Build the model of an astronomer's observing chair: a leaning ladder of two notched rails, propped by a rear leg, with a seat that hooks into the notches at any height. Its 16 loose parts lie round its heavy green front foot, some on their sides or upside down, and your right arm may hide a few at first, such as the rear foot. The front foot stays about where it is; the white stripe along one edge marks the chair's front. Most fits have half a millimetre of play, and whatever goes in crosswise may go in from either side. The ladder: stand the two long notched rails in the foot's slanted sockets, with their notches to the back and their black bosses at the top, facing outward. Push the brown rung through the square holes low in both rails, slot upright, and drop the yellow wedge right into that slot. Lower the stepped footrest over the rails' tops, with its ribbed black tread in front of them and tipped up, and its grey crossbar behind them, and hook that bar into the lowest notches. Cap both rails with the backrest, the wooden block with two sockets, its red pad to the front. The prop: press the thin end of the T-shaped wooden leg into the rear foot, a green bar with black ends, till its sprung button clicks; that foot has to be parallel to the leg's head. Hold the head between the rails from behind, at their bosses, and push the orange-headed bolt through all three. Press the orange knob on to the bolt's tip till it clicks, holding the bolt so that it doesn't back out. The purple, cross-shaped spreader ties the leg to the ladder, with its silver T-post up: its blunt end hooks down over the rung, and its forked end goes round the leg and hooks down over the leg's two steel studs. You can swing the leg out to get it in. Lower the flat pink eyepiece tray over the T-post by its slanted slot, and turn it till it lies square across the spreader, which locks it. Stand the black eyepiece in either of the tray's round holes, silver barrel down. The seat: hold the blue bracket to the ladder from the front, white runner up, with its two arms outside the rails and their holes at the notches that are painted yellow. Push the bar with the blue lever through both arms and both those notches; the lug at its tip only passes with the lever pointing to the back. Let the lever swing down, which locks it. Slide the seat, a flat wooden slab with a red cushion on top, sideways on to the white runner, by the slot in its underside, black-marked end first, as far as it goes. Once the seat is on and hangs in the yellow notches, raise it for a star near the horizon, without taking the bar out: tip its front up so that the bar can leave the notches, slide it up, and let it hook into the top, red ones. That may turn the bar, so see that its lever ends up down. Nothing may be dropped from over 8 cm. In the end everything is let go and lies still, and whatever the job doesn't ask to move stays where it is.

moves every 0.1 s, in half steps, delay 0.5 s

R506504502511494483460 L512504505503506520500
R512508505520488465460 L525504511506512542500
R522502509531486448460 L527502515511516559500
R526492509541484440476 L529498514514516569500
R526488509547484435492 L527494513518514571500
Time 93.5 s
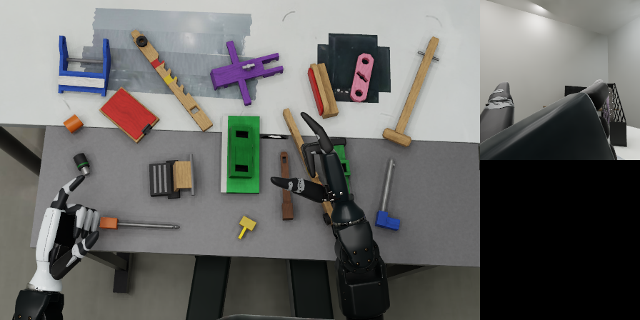C574 R517730322421450537544496590095e555772228 L436746300562438547461528588097e417762196

R526488509549484435500 L527492513522514573500
R528490509551484439500 L525496513526512573500
R528494509551484439500 L527496513528510571500
R527502511553486441500e714300601 L535498516529508563500
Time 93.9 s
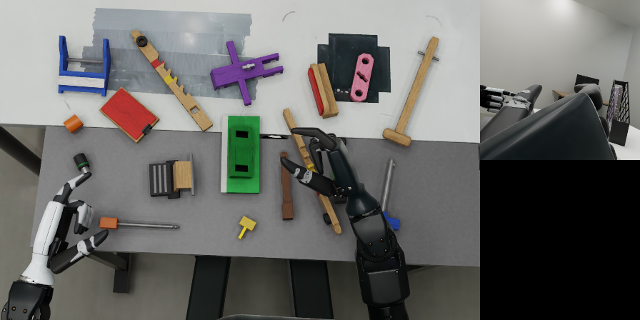C574 R518731321409466522532473591036e567770234 L438749302582461542460512591097e410760199

R532514508555486435500e692258604 L541500518529508555500
R545528510560486427500 L553508523520506531500
R551526513564484426500 L564514529511504513500
R543518518561484437500e537364548 L547506520506504504500
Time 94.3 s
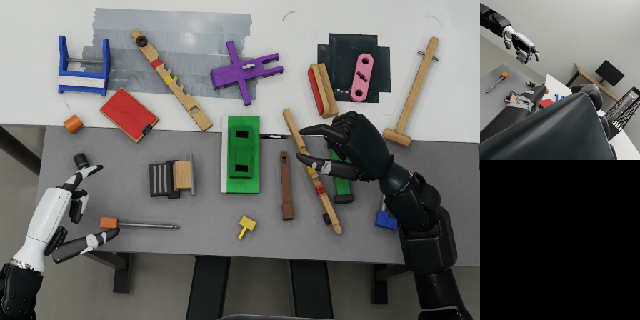C574 R522729322400501506504436577031e587759248 L442751304594506533469480593097e401755205

R529522518559484443500 L526494509
R519534511555482447500 L508492504
R512542507551480449500 L504494502
R508554506547480449500e491452526 L506494502
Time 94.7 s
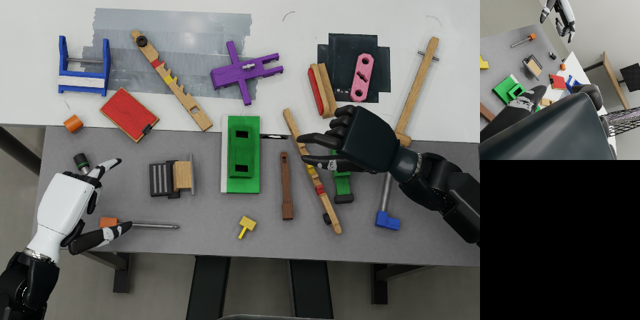C574 R524734321408538502467419548031e614728263 L448754308589533532483458589097e399755210

R504562508547480449500e486452531 L506494502
R504574508547476445500 L504494502
R503580512545478444500 L502496502
R495584510537480450500
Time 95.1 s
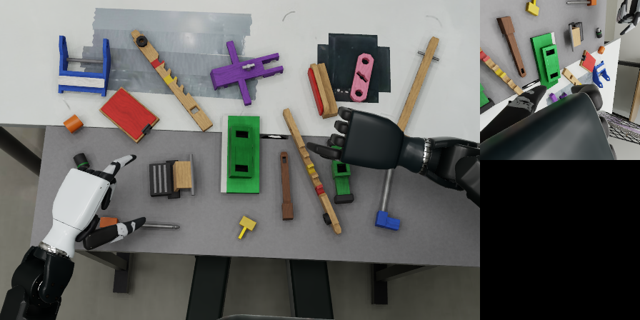C574 R530743323430571514430429509031e617711270 L453755309589533531485457589097e402757213

R488580509532480456500e452488547
R485570517520486467500e448488547
R481554523513490477500
R485524523509496489500
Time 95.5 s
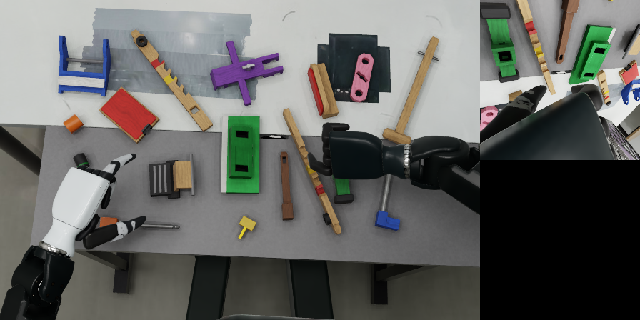C574 R533759324459585533409465478031e614705275 L453755310589533532485456589097e402757214

R490508507
R496498502
R500498504
R502498504
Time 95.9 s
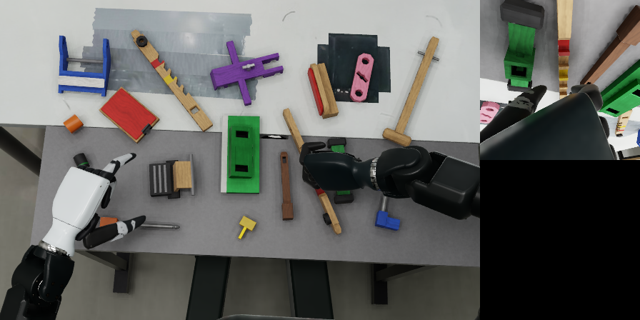C574 R532775326480587546407497464031e607705282 L453755310589533532485456589097e402757214

R502498504
R502496502
R500498502
hold
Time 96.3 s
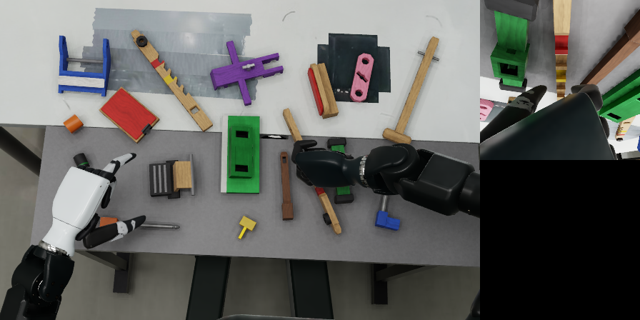C574 R530778328482586547407501463031e604707284 L453755310589533532485456589097e402757214

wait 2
R498512502
R498522504498498500500
R496524502
R496522496e485496511
R494518498e485492513
R494514502
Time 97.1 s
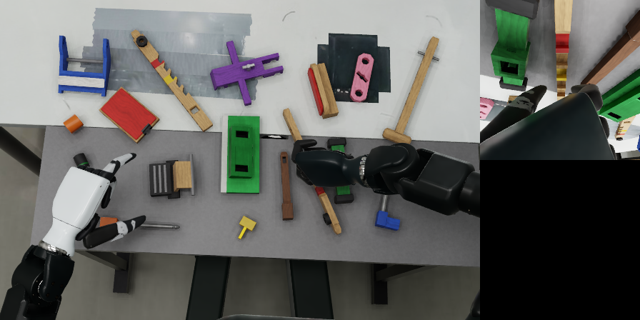C574 R530777329482586548407501463031e603706284 L453755310589533532485456589097e402757214

R492510506
R494510502
R494510500
R494510500
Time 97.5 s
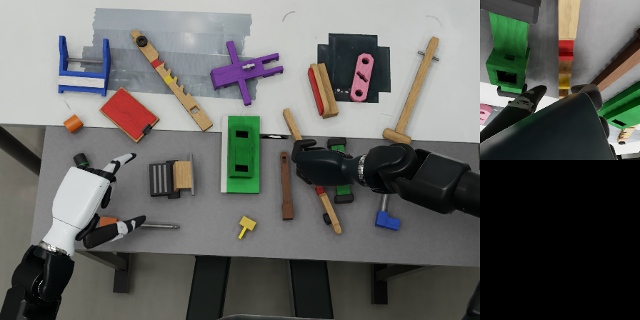C574 R530781329482586548407501463030e602707285 L453755310589533532485456589097e402757214

R496510496e490496507
R498506496e492494506
R498504496
R498504496
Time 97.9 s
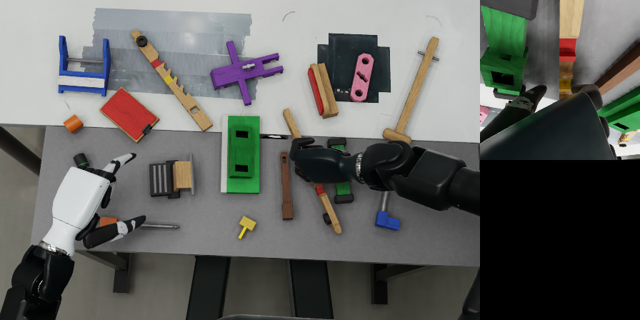C574 R530783331482586548407502463030e600707287 L453755310589533532485456589097e402757214

R498504496
R498504494
R498504496
R498504496
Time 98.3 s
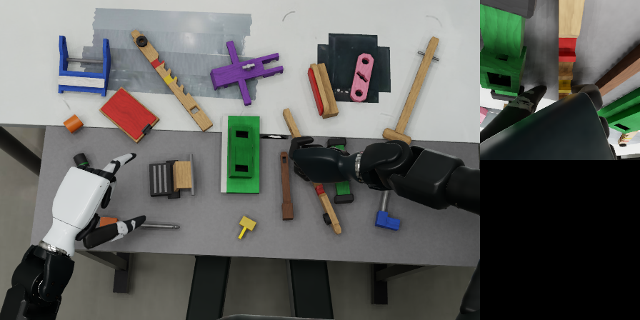C574 R529783332482585549407501462030e599707287 L453755310589533532485456589097e402757214

R498502496
R498502496
R498502496
R498502496
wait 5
R498502498498500500472
R498502498498500500472
R502500502500500500495
R504498502500500500495
R504498502500500500495
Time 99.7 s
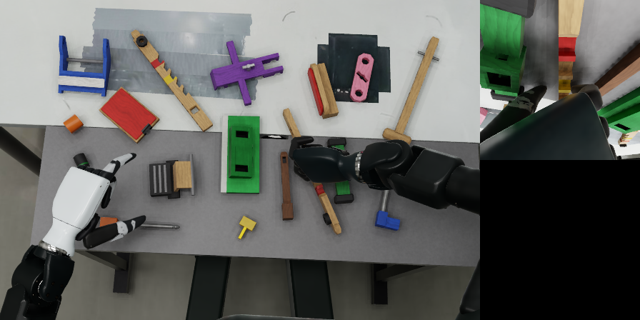C574 R529783332481586548407501463030e599707287 L453755310589533532485456589097e402757214

R504500502
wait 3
R500466500500502502495
R500430502498504504495
R496414508485520523495
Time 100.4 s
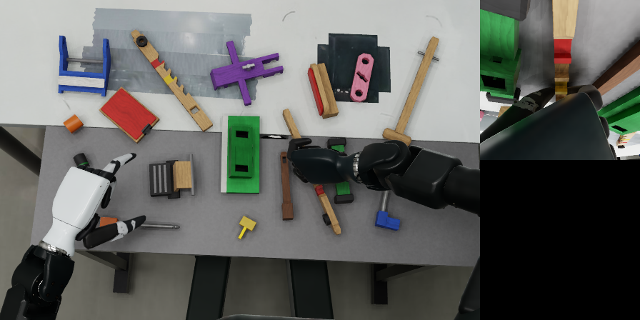C574 R529784331481586547408500462011e598707288 L453755310589533532485456589097e402757214

R489408519476536541495
R489422519468544546495
R487434517464544546495
R483442517464544546495
R483448515462544544495
R477454513458542544495e506512492
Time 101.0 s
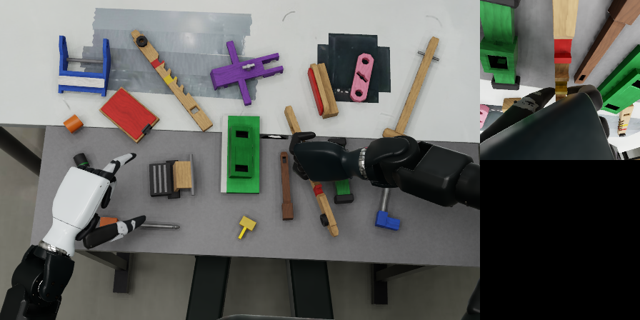C574 R527773330476588540405487472011e602703286 L453755310589533532485456589097e402757214

R473456513456540542495e502514496
R471458516456538540495
R469458514454538540495
R469466512452536541495
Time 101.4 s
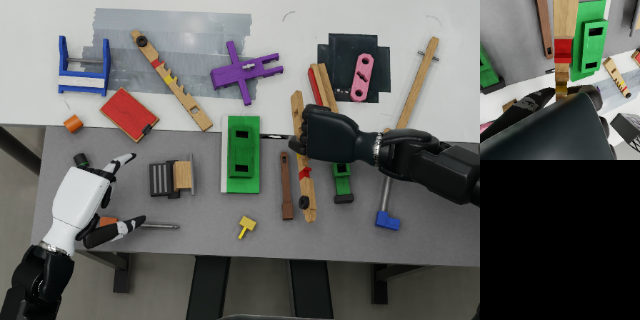C574 R524760333456586526413453510011e606704283 L453755310589533532485456589097e402757214

R466468510450532541495
R466476510446530539495
R464480510446528539495
R464486510446526539495
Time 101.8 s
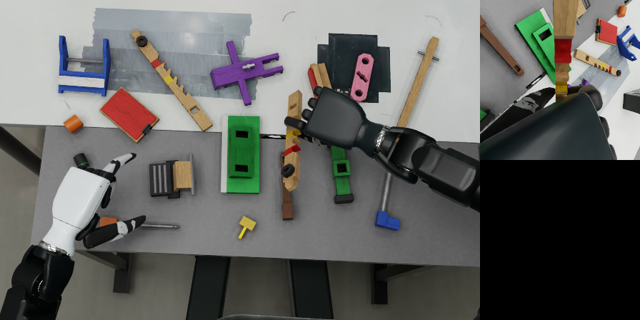C574 R519751336437576514440440552011e607707281 L453755310589533532485456589097e402757214

R466496510444524541495
R468508508448520537495
R472520505452516533495
R476534501467510524495
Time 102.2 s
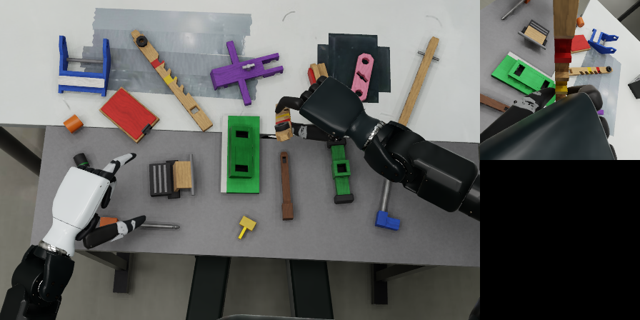C574 R514745338419558506473454585011e605713281 L453755310589533532485456589097e402757214

R478546499479506515495
R486532497488502509495
R490510499
R496496500
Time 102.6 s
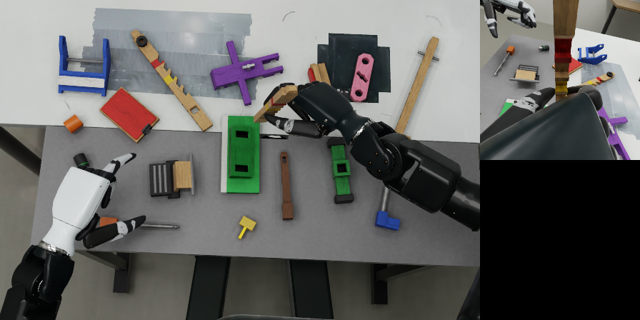C574 R508745340406535502497486599011e600721281 L453755310589533532485456589097e402757214

R498494502
R498494500
R498494500
R498496500
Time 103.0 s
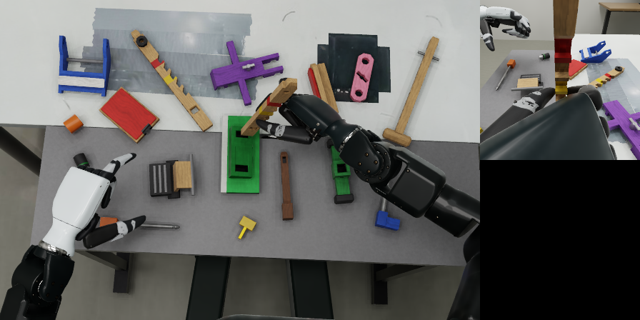C574 R505752340404527502502500600011e597728279 L453755310589533532485456589097e402757214

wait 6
R496502496
R492504492500500498495
R489508491
R494508492
R498510498e500488508
R500512504e501484510
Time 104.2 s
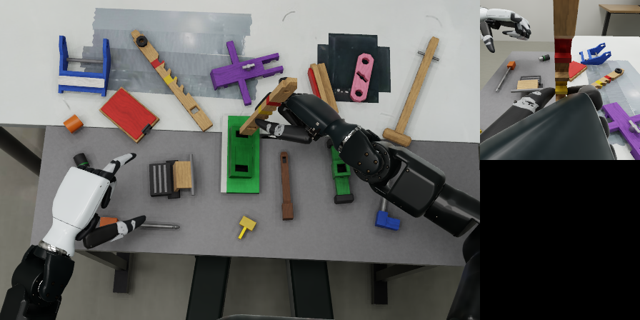C574 R505751340403526502501499600011e596729279 L453755310589533532485456589097e402757214

R502506504
R504500506
R504500502
R504502502
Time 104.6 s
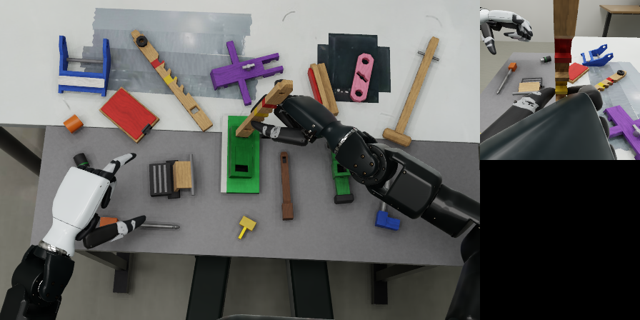C574 R503751339403526501501499600011e596729280 L453755310589533532485456589097e402757214

R504502502
hold
hold
hold
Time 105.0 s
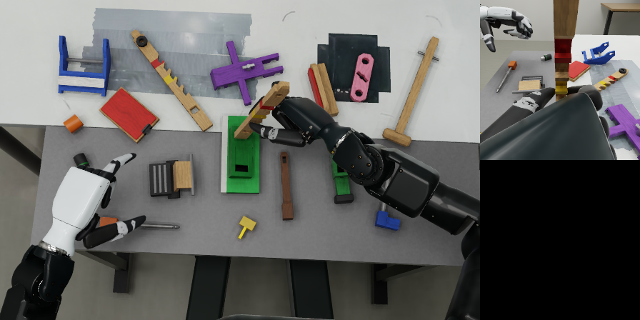C574 R502752339404527501501499600011e595727281 L453755310589533532485456589097e402757214

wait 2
R504500500502502500495
R510500499500504498495
R506504500
R500506502500500500495
R498504502e498490506
R500504500e500490506
hold
R500496502
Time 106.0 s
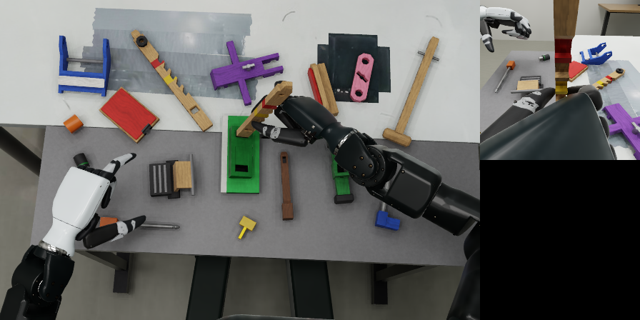C574 R503752339404527503502499600011e596727281 L453755310589533532485456589097e402757214

hold
hold
R498500500
R496500500
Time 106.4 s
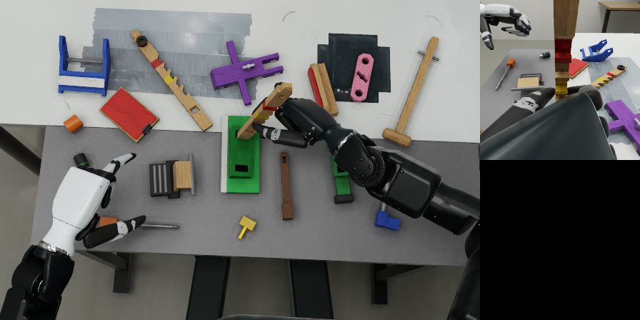C574 R504754339404527502502499600011e596726281 L453755310589533532485456589097e402757214

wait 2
R498504502e498486508
R498508504e497486510
R500510502500498498495
R502510504
R500512500
R498512496
R494514494
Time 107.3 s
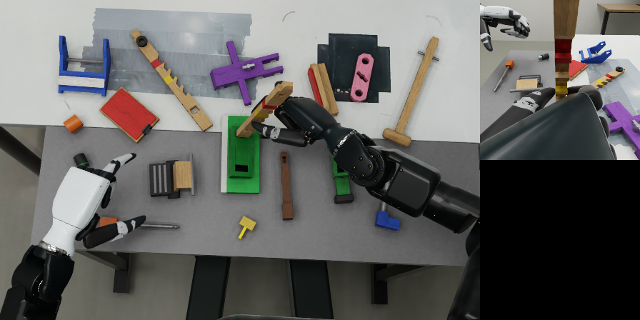C574 R503753340404526503503499600011e596725282 L453755310589533532485456589097e402757214

R494516496
R494516494
R496516494
R498516492
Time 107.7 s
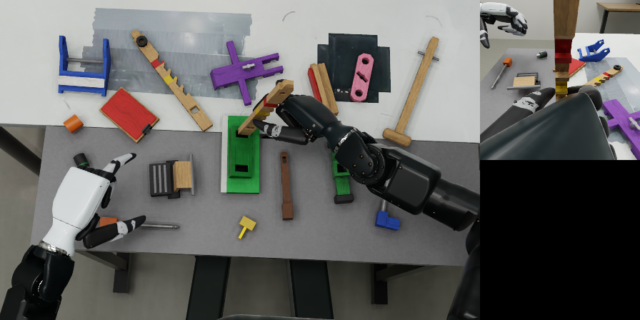C574 R504754341404527503503498600011e596724282 L453755310589533532485456589097e402757214

R498516492
R498514492
R498516492
R500514492
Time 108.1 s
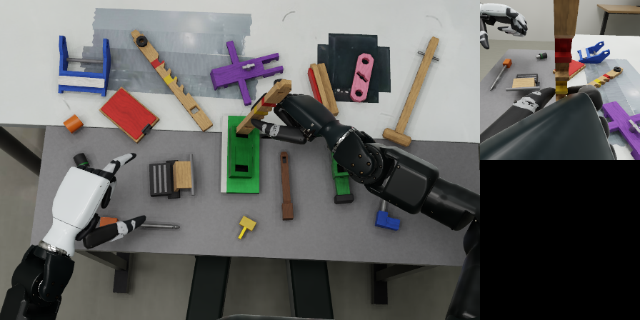C574 R503754341403526503503498600011e595725283 L453755310589533532485456589097e402757214

R500514494
R500512494
R500512494
R502512496
R502512496
R502512496
R502512496
R502512496
R502512496
R502512496
R502512496
R506506494496500500495
R510498491494500504495
R512494491496500502495
R510488493
R506478498
R504472496
R502474498
R500478502
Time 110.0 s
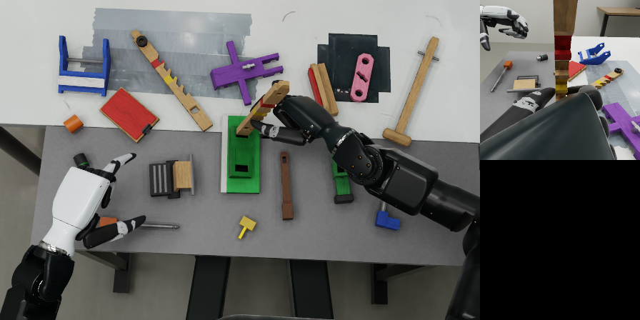C574 R503754340403524503503499600011e595725282 L453755310589533532485456589097e402757214

R502480508
R500478508
R500480508
R500480508
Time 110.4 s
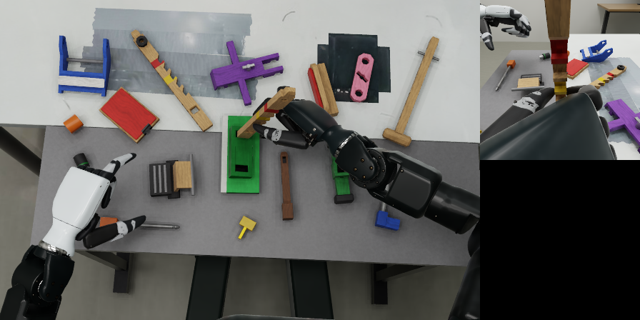C574 R504754339403525502502500600011e597725282 L453755310589533532485456589097e402757214

R502484508
R502488506
R500490504
R500494502
hold
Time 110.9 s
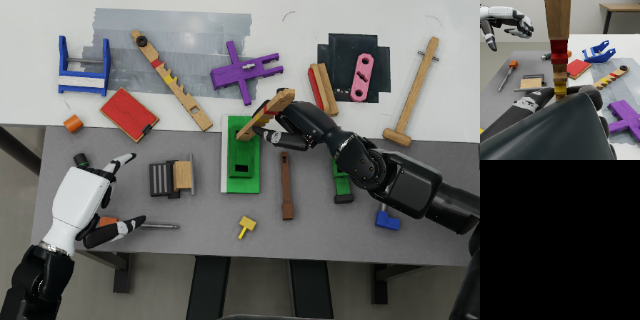C574 R504754338403525502502501600011e597724282 L453755310589533532485456589097e402757214

hold
hold
R496500502500502496495
R492502502498500494495
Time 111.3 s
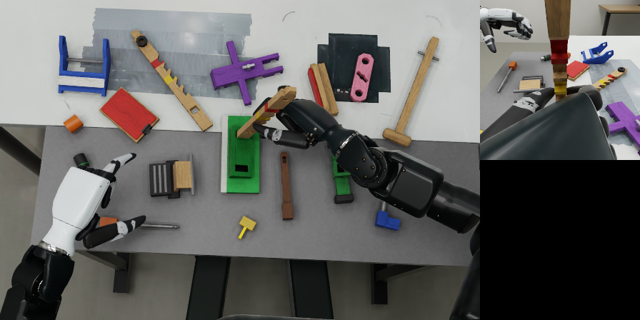C574 R504753338403525502502500600011e597724282 L453755310589533532485456589097e402757214

R492502504
R496506504
R498508502e496490506
R498506498e498490506
hold
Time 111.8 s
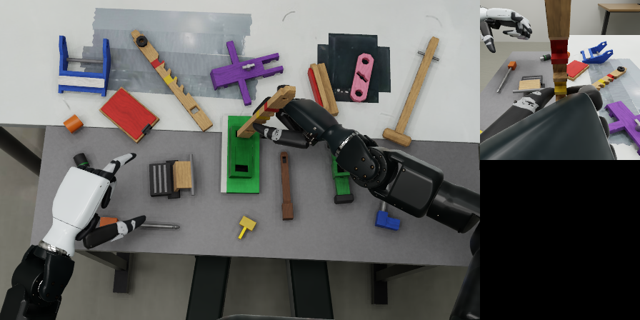C574 R504752339404526503503501600011e597723282 L453755310589533532485456589097e402757214

hold
hold
hold
hold
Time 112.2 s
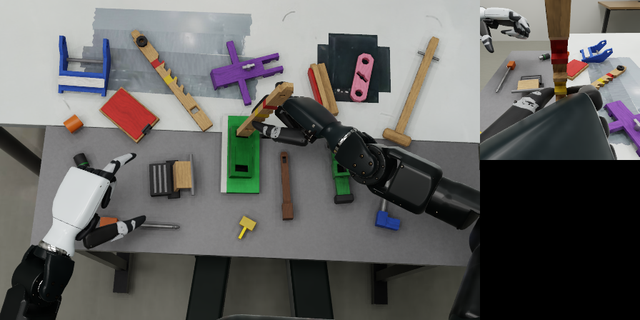C574 R503753339404527502502501600011e596722283 L453755310589533532485456589097e402757214

hold
R502500502
R506500502
R504502500
R500504500
R500508500
R498512500e496492506
R500514500e496490506
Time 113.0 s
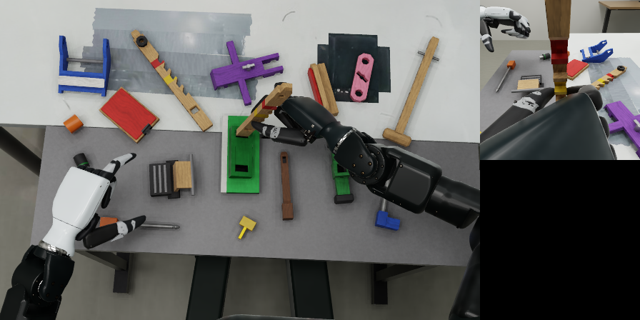C574 R503753340404527502502501600011e596721284 L453755310589533532485456589097e402757214

R500512500
R500508502498500498495
R500510502
R496514502
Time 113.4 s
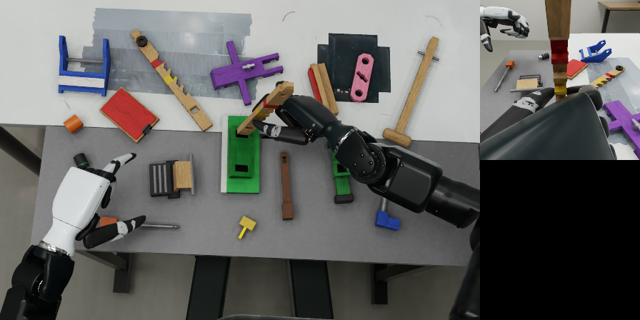C574 R504753340404527502503501600011e596721284 L453755310589533532485456589097e402757214

R494516500
R498516498
R500514498
R502512500
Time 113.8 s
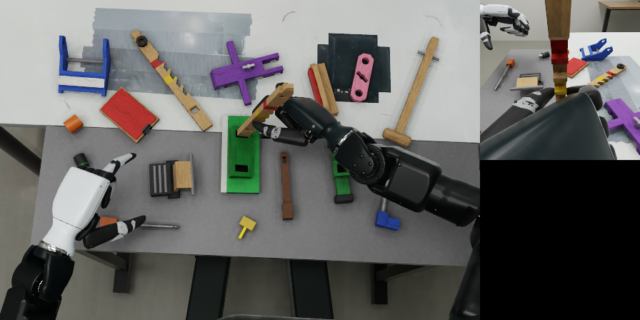C574 R504755340404527502502501600011e596720284 L453755310589533532485456589097e402757214

R502510500
R504510500
R504508500
R504508500
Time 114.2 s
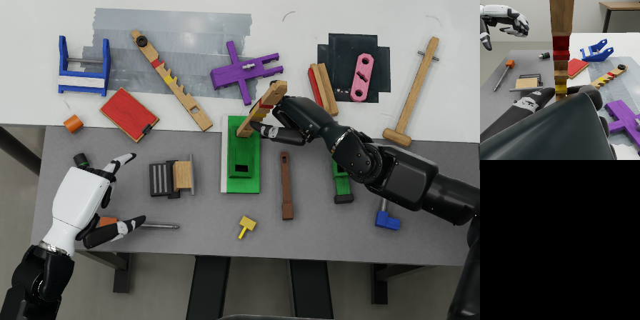C574 R502755340403526502502501600011e595721285 L453755310589533532485456589097e402757214

R502508500
R502506500
R502504500
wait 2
R506502500500502502495
R510500501500504506495
R506506498
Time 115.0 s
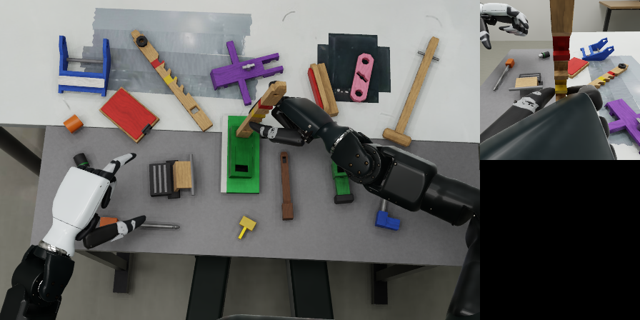C574 R502756340404527502502502600011e594721285 L453755310589533532485456589097e402757214

R502508498498500502495
R502504498
R502500496
R502500494
R502502494500500498495
R500502494
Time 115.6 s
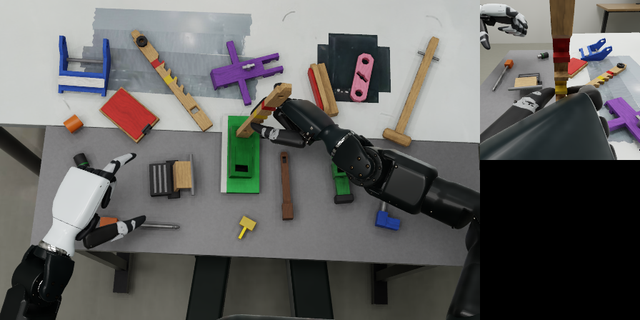C574 R503757340403525503504502600011e595723284 L453755310589533532485456589097e402757214

R496502494
R496502496
R496500498
R496500500500496502495
R496500502
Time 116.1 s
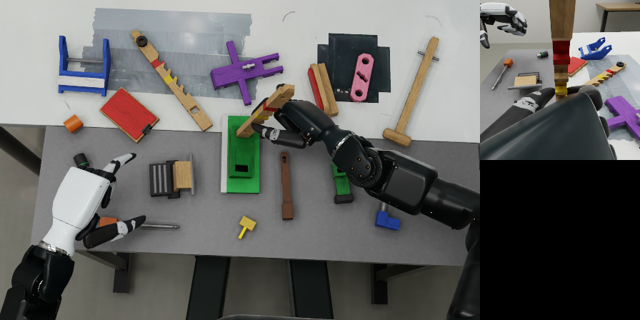C574 R503757340403525504504502600011e595723284 L453755310589533532485456589097e402757214

R498500502
R500502502
R502500500
R502498498500502498495
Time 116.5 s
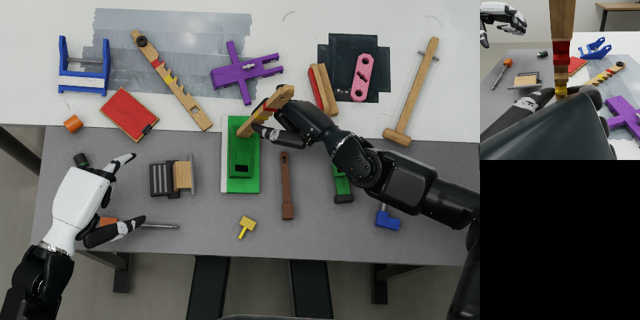C574 R503757340403525504504502600011e595723284 L453755310589533532485456589097e402757214

hold
hold
hold
hold
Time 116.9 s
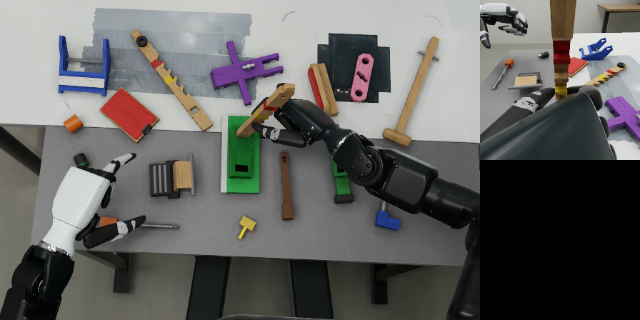C574 R503757340403524502503502600011e595723284 L453755310589533532485456589097e402757214

R494502498500498496495
R490504499502498494495
R490510497
R494514498
